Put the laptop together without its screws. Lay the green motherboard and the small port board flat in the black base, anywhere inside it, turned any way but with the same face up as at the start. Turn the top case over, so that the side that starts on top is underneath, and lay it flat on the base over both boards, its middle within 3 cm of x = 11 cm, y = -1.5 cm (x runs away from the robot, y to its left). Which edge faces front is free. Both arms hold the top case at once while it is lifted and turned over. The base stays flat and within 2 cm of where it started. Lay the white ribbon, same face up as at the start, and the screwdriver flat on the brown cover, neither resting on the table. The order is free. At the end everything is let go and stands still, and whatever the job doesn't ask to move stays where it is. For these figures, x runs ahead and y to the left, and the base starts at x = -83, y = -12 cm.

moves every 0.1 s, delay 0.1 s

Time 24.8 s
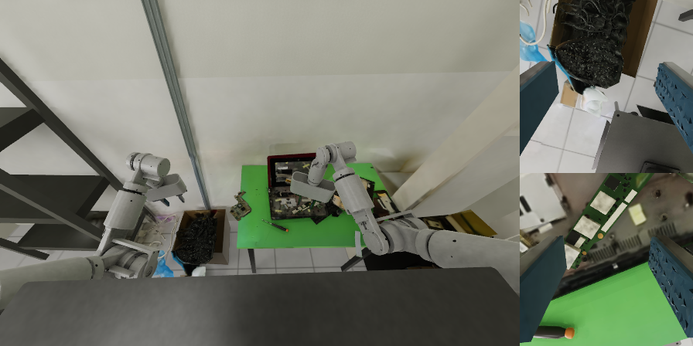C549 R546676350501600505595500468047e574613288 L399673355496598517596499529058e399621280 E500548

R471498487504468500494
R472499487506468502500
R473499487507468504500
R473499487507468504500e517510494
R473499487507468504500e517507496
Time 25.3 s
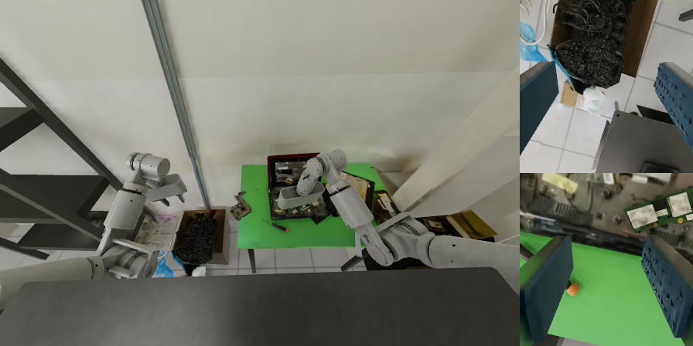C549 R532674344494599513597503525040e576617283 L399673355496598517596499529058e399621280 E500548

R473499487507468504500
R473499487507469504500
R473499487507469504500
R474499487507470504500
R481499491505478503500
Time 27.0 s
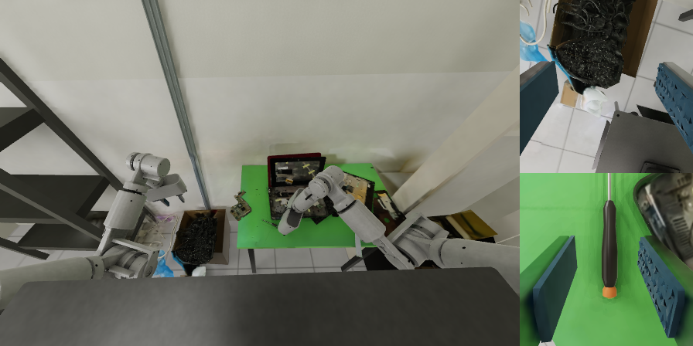C549 R517680331474596513543499590036e589622280 L399673355496598517596499529058e399621280 E500548

R509520498
R502516499
R500510500
R500506500
R499504500
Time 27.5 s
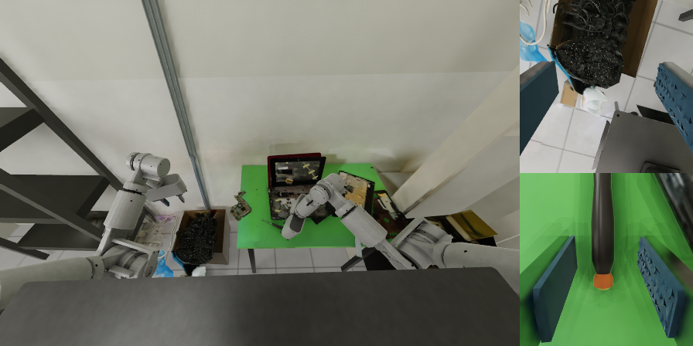C549 R522689330477597511543499590036e592624278 L399673355496598517596499529058e399621280 E500548

R500502500
R500501500500500500495
R500501500500500500495
R500500500500500500492
R500500500500500500492
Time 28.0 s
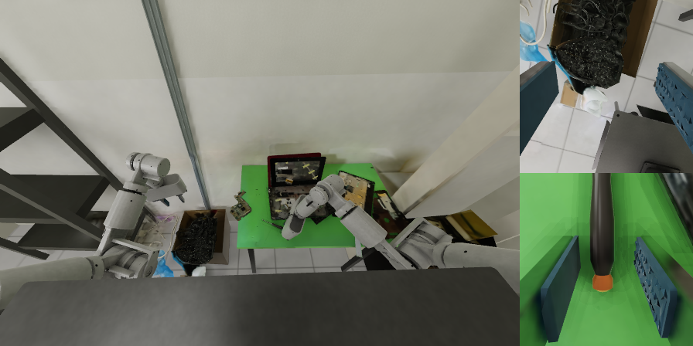C549 R522690330477597512543499590032e592624278 L399673355496598517596499529058e399621280 E500548

R500501500500500500492
R500501500500500500492
R500500500500500500492
R500500500500500500492
R500501500500500500493
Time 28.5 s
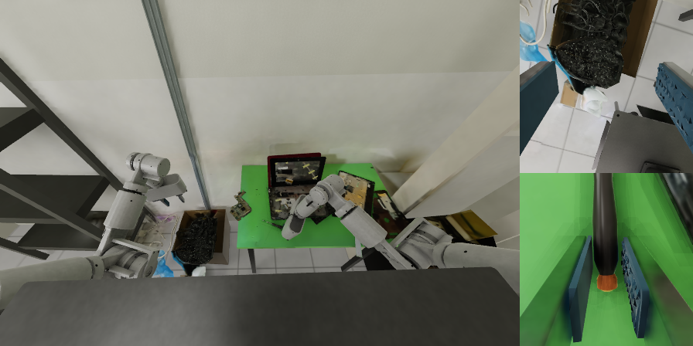C549 R522690330477597512543499590016e592624278 L399673355496598517596499529058e399621280 E500548

R500501500500500500494
R500500500500500500495
R500500500500500500495
R500500500500500500506
hold
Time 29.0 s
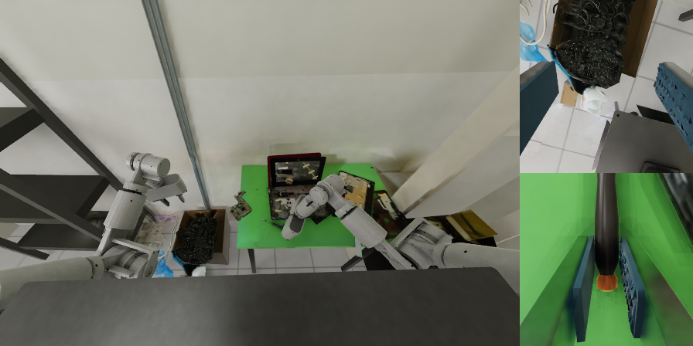C549 R522690330477597512543499590014e592624278 L399673355496598517596499529058e399621280 E500548

hold
hold
R500490500500502500500
R500478500500504499500
R519476500498515498500
R536476499496525498500
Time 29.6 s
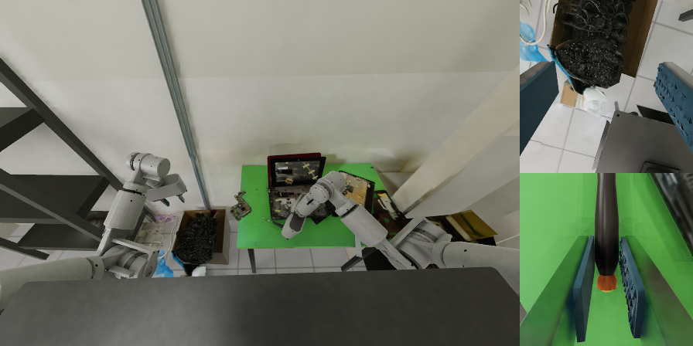C549 R524684330479597512549500587014e592624278 L399673355496598517596499529058e399621280 E500548

R549486499496530498500
R555494498496533498500
R557497497495534497500
R557497498494534497500
R557497498495534498500
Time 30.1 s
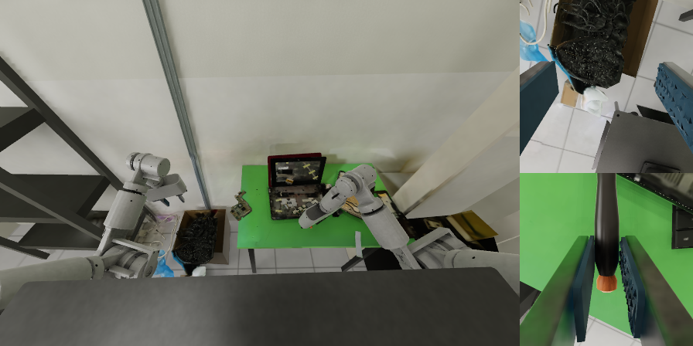C549 R547678330490599514587502548014e599626275 L399673355496598517596499529058e399621280 E500548

R557497497495534498500
R557498497495534497500
R556499497495534497500
R555500497499534497500
R554500498503535496500e520504488
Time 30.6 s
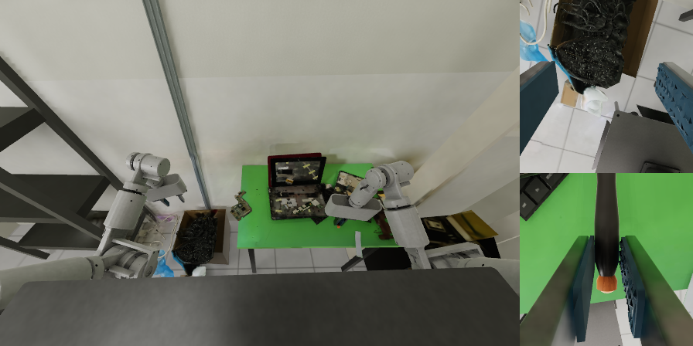C549 R581676329502600507597499477014e607628271 L399673355496598517596499529058e399621280 E500548

R554501497503535496500e520503488
R555502497503533495500
R555503498503534495500
R554503498504534496500
R554503497504534495500
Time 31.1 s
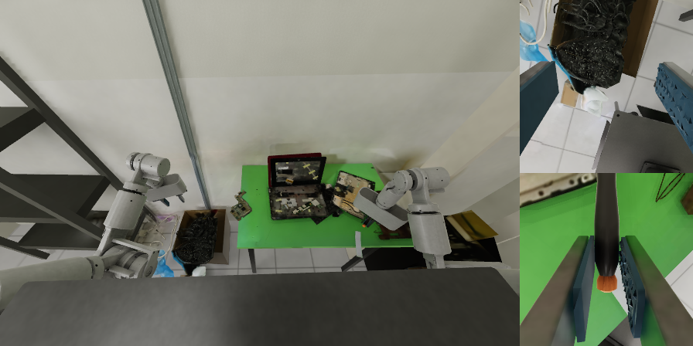C549 R608676329514599508566496425014e614629266 L399673355496598517596499529058e399621280 E500548

R554503496503534495500
R550506497503532496500
R546509498503530497500
R525516499501516498500e504500498
R505522500
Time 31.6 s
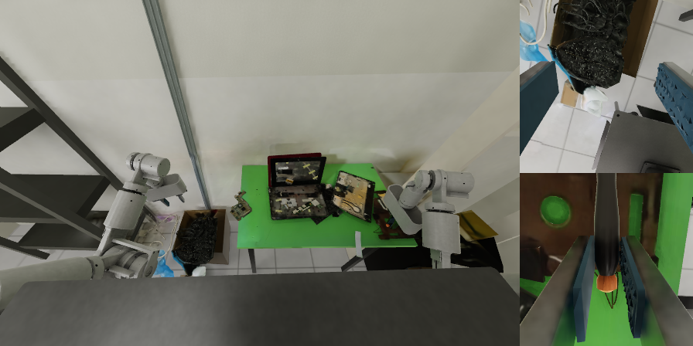C549 R637680328526597501506500400014e616630265 L399673355496598517596499529058e399621280 E500548

R500518500
R501513500
R500508500
R500505499
R500503499500500500514
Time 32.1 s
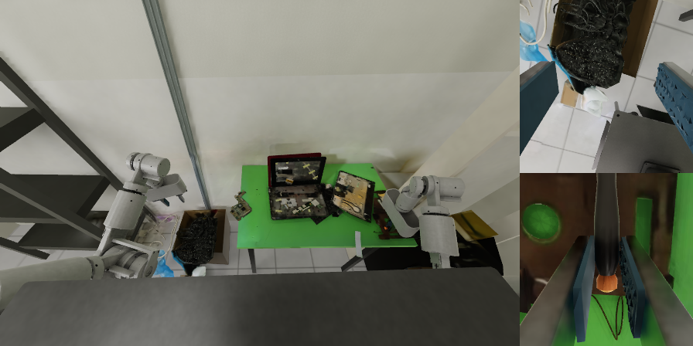C549 R639687328526596501505500400014e616630264 L399673355496598517596499529058e399621280 E500548

R500501500500500500511
hold
hold
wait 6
R499490500500499500500 L500499500
R499479500500498500500 L499498500
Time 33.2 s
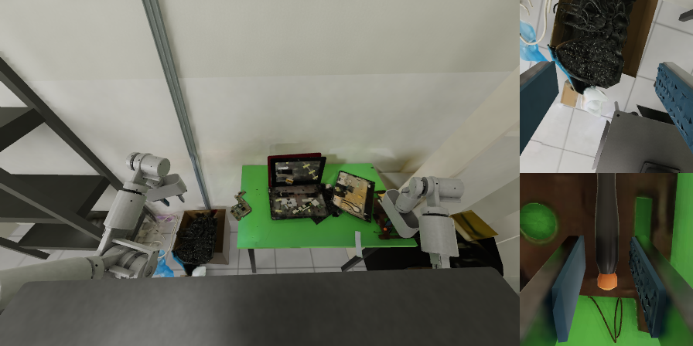C549 R638687328526596501505499400026e616631263 L399673355496599517596499529058e399621280 E500548

R482476497500493503514
R465477494499487505514
R454487492498485505506
R448495491498484506500
R446497490498483506500 Le493499502
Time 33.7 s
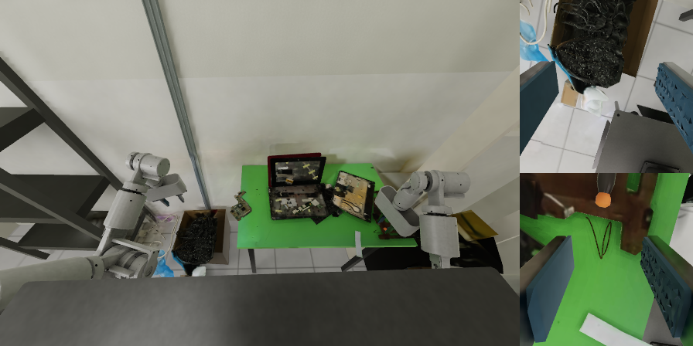C549 R623677325519598503524499403039e615630264 L399672355496599517596499529058e398621280 E500548

R447497491498483506500 Le492499502
R447498491498484506500e491501501
R446498490498484506500e496499503
R447497490497483506500
R448497491497483506500
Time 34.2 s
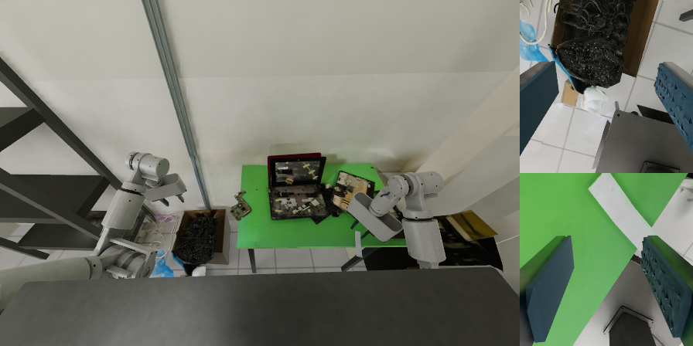C549 R593676319507600503554499416039e609631264 L398672355496599517596499529058e397621280 E500548

R446498491497483505500
R446498490495483504500
R447498491495483504500
R447497491496483504500e479493515
R446497490495483503500e479491516
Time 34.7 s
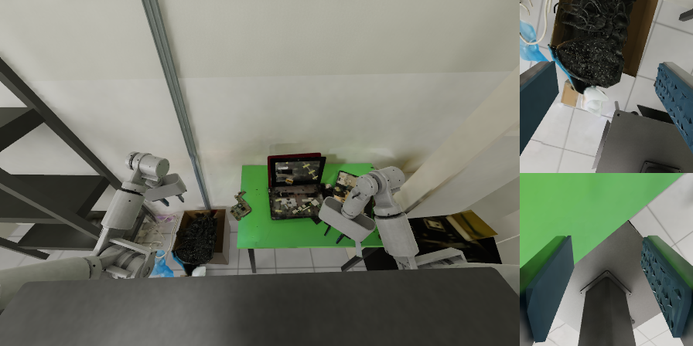C549 R567675314499600496576498435039e598630268 L398672355496599517596499529058e397621280 E500548

R447498491495482503500 Le494499501
R448497491496483504500 Le494499501
R449497491496484504500
R462498494497488503500
R475499496498492502500
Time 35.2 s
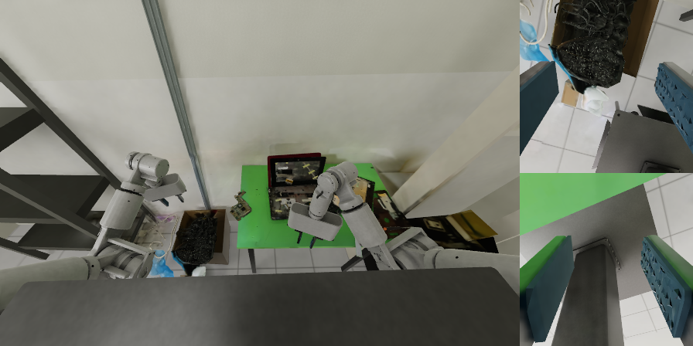C549 R537674307496599485594499465039e583625275 L398672355495599516596499529058e395621280 E500548

R488500498499496501500
R497500500
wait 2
B502495500
B503490500
B504485500
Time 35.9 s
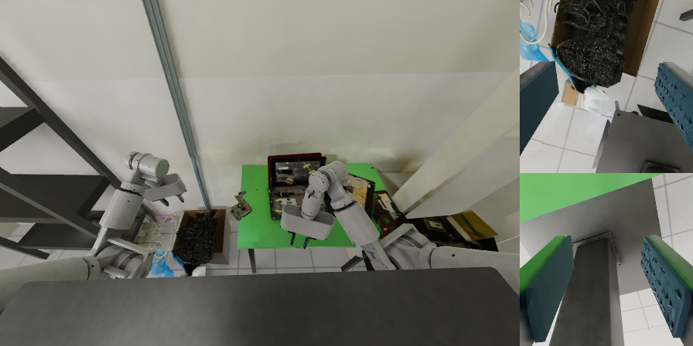C549 R533673306495599484595500470039e579623276 L399672355496599516596499529058e395621280 E500548

B505482500
B505482500
B505482500
B505482500
B505482500
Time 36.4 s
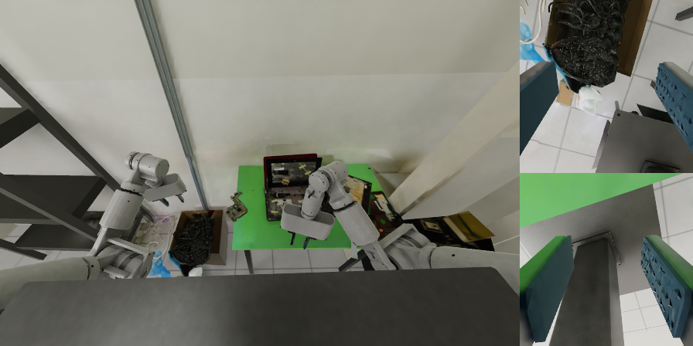C549 R535675305495599484596500471039e581624275 L400673353495599516595499530058e397622278 E500548

B505482500
B505482500
B505482500
B505482500
B505482500
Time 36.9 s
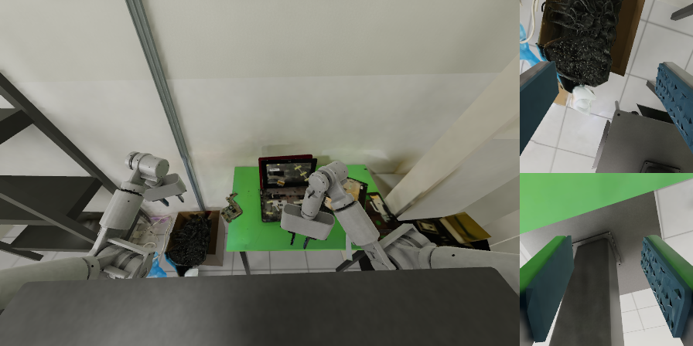C548 R537675310495599484595500470039e583625279 L403674359496599516596499529058e399622284 E500548

B506482500
B506482500
B505482500
B505482500
B505482500
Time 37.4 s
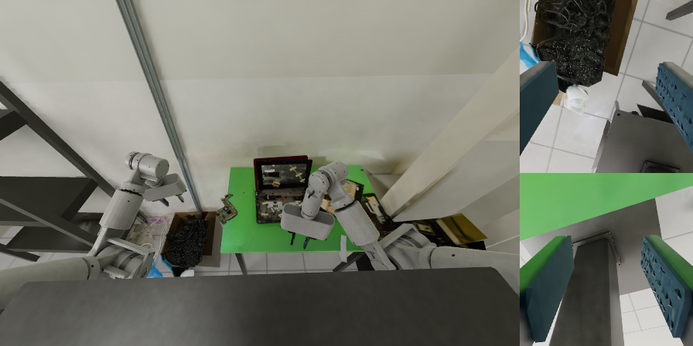C548 R538671309496599484596500472039e584621280 L402670355495599516595499531058e400618281 E500548

B505482500
B505482500
B505482500
B505482501
B505482501
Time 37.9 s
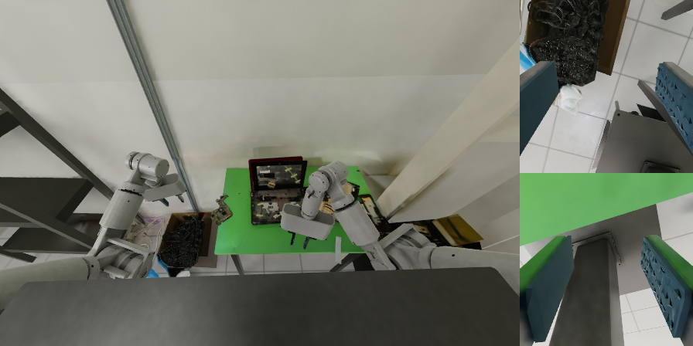C549 R536678308495599484596500470039e583628278 L402677356496599516596499529058e399625282 E500548

B505482500
B505482500
B505482500
B505482500
B505482500
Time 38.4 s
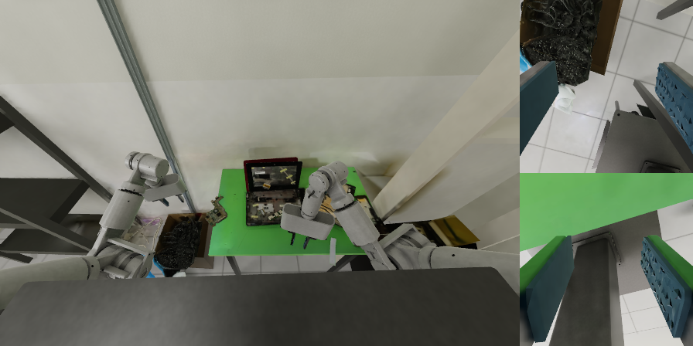C549 R536675309495599484595500470039e582625279 L401674357496599516596499529058e398622283 E500548

B505482500
B505482500
B505482500
B505482500
B505482500
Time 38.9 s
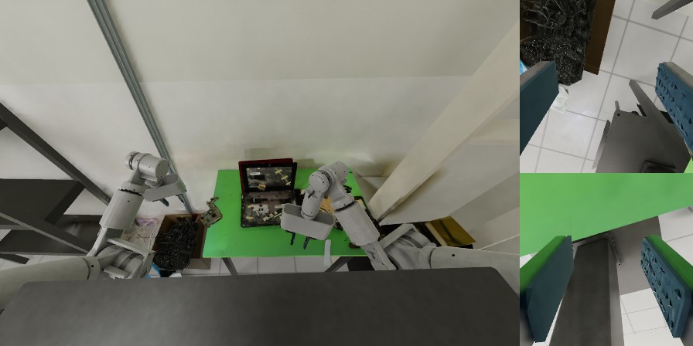C549 R534678308496599484596500472039e580628279 L398677354495599516595499531058e396625279 E500548

B505482500
B505482500
B505482500
B505482501
B505482500
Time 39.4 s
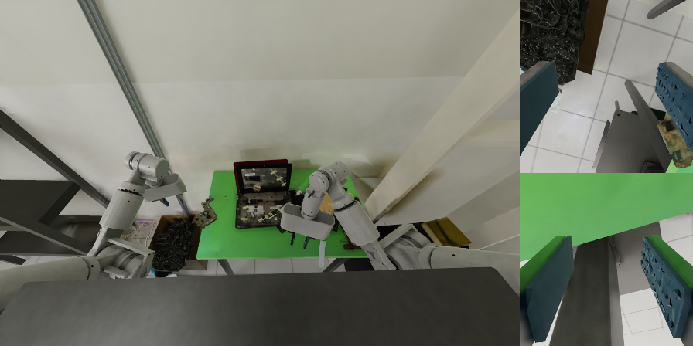C549 R535675312495599484595500470039e581625282 L401674360496599516596499529058e397623286 E500548

B505482500
B505482500
B505482500
B506482500
B506482501
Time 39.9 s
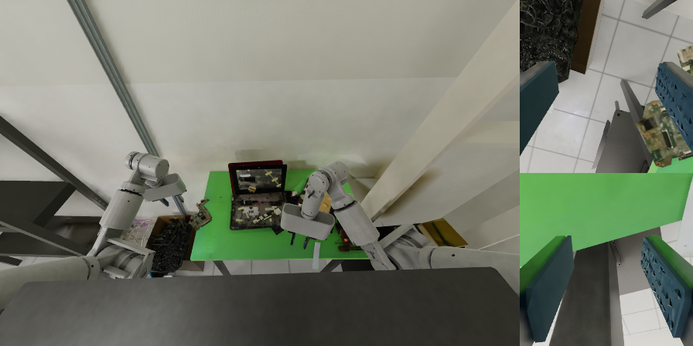C548 R534674314495599484596500470039e580623284 L400672362496599516596499529058e397621287 E500548

B505482501
B505482500
B505482500
B505482500
B505482500
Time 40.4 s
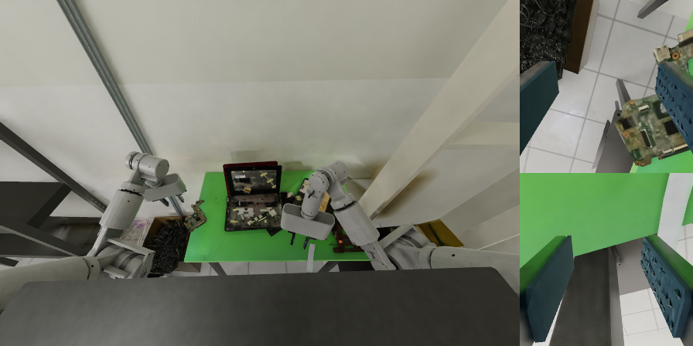C548 R530673312495599484596500471039e577622281 L396671359495599516595499530058e393620285 E500548

B505482500
B505482500
B505482500
B505482500
B505482500
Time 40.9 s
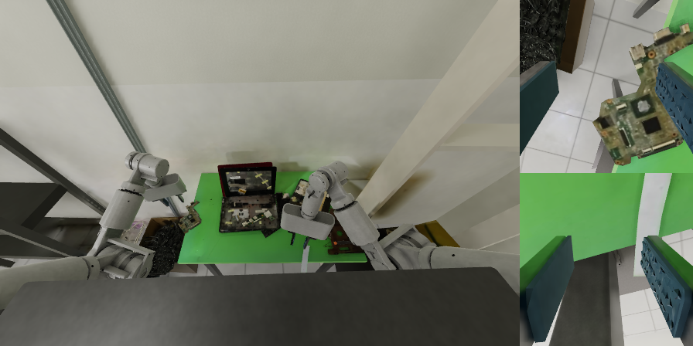C548 R539675309495599484595500470039e585624279 L405673357496599516596499529058e401622283 E500548

B505482500
B505482500
B505482500
B505482500
B505482501
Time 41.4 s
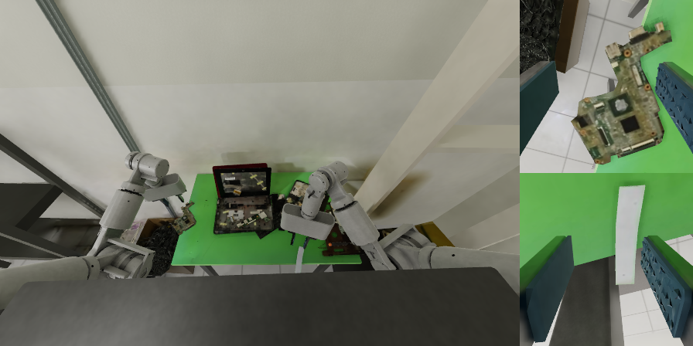C548 R535675314495599484596500471039e581624284 L400673361495599516595499530058e397622287 E500548

B505482501
B504487500
B503492500
hold
hold
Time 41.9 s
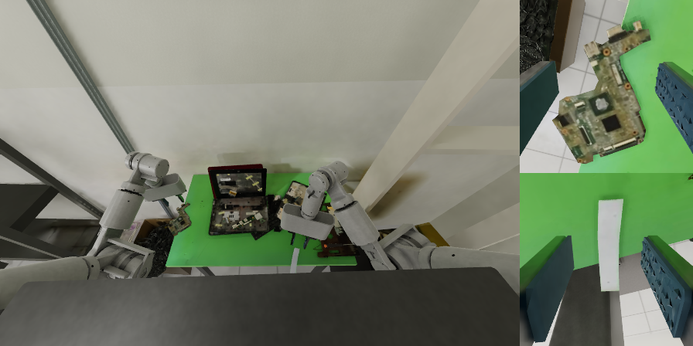C548 R534675312495599484596500470039e580625281 L400674360496599516596499529058e396622285 E500548

hold
hold
R499506497 L501507502500500500532
R498511494 L501513504500500500532
R498520489499501499500 L502522506500499500521
R497528486 L503529509500499500508
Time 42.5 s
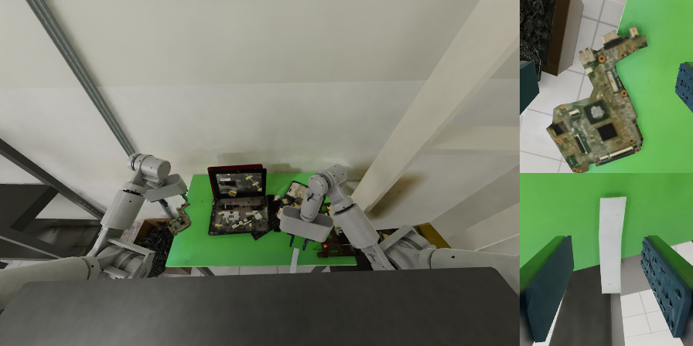C548 R533677311495599484596500471039e580626280 L400676361496598517596499529082e396623285 E500548

R497527488 L502528507
R498523491500501500500 L501524505
R499518495 L500518502
R500514498 L500514501
R500509500 L500510500
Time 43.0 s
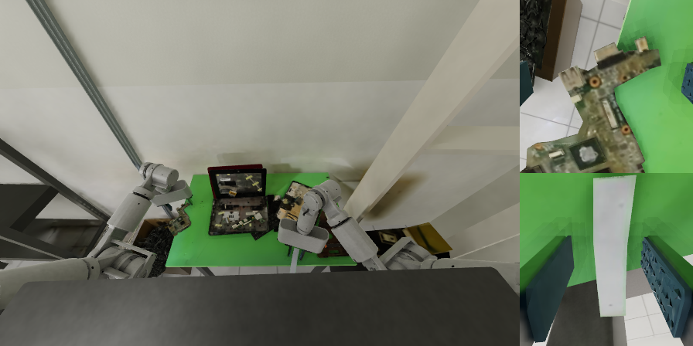C548 R532690306495599484595499469039e581630273 L400689364495598517595499530089e396623284 E500548

R500506500 L500505500
R500503500 L500503500
R500502500 L500502500
R500502500500500500495 L500501500500499500473
R500501500500500500495 L500501499500499500473
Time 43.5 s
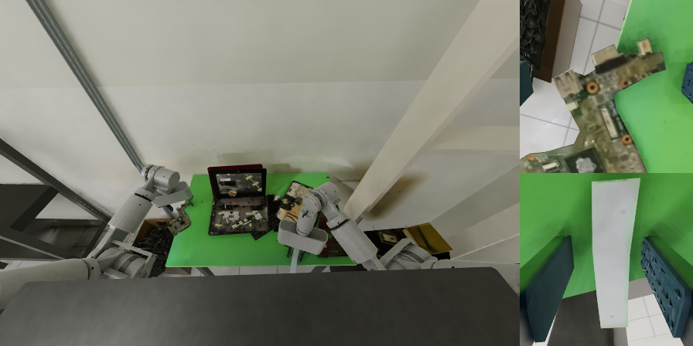C548 R532693306495599484595499469038e582630272 L400692365495598517595499531084e396623284 E500548

R500500500500500500492 L500501500500500500484
R500500500500500500492 L500501500499500500495
R500501500500500500492
R500501500500500500492
R500500500500500500492
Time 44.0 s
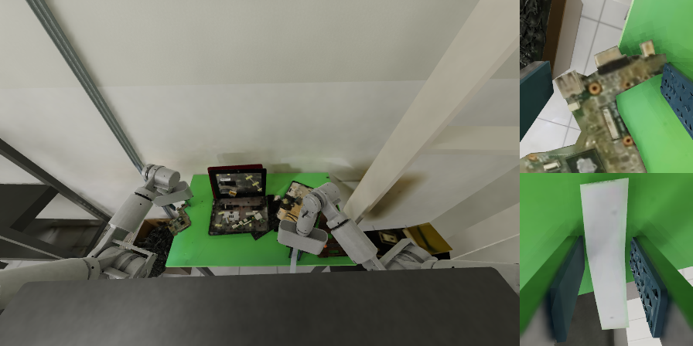C548 R532693306495599484595499469026e582630272 L400692365495598517595500531064e397623284 E500548

R500500500500500500492
R500500500500500500495
R500500500500500500495
R500500500500500500506
hold
